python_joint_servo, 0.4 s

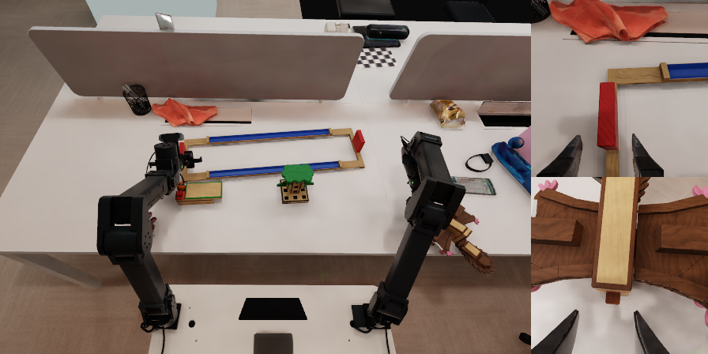R joints -19 133 114 -91 38 125, 326 -522 75, -47 -50 -73, -69 72 -5, 40. L joints 4 105 63 9 -3 -2, 510 330 91, 81 9 -58, 11 -99 0, 41. Camera -93 41 915, 53 -2 -85, 0 -100 2
right.servo_j([-0.325, 2.314, 1.997, -1.591, 0.668, 2.189])
right.gripper.move(0.040)
left.servo_j([0.066, 1.840, 1.096, 0.150, -0.061, -0.037])
left.gripper.move(0.041)

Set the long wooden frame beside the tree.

right.servo_j([-0.291, 2.252, 2.078, -1.613, 0.561, 1.975])
left.servo_j([0.066, 1.845, 1.095, 0.152, -0.063, -0.034])
left.gripper.move(0.042)
